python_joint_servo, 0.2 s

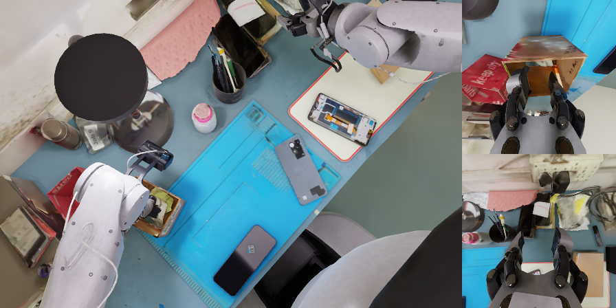R joints -32 -11 24 -113 -6 34 26, 506 -359 224, 76 0 -65, 0 -100 0, 59. L joints 1 -57 11 -85 13 -19 -70, 432 155 124, 0 0 -100, -96 -29 0, 35. Camera 271 45 998, 12 -12 -99, -69 -72 0
right.servo_j([-0.556, -0.198, 0.421, -1.974, -0.110, 0.601, 0.458])
right.gripper.move(0.059)
left.servo_j([0.016, -0.999, 0.200, -1.479, 0.229, -0.336, -1.218])
left.gripper.move(0.035)

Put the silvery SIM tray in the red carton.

right.gripper.move(0.060)
left.servo_j([-0.003, -0.988, 0.191, -1.500, 0.211, -0.333, -1.240])
left.gripper.move(0.036)
